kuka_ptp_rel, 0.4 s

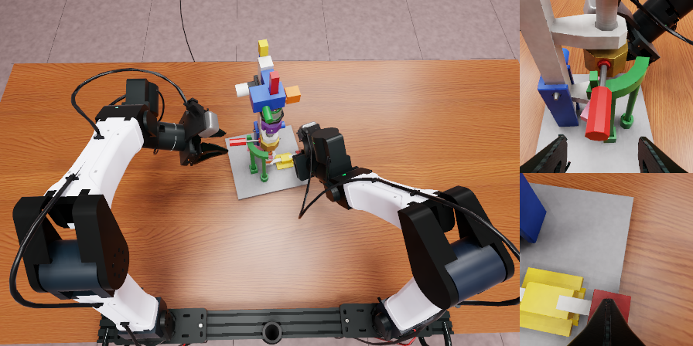R joints 21 106 48 11 -1 0, 413 -93 53, 65 26 -72, 36 -93 -1, 0. L joints 1 108 80 -49 59 74, 382 111 183, 13 -86 -50, -99 -15 1, 44. Camera 58 35 795, 37 -1 -93, -2 -100 1

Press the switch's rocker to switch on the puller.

R: PTP_REL {A1 0.07, A2 1.27, A3 -0.64, A4 1.49, A5 0.07, A6 0.04}
L: GRIP(44.4)
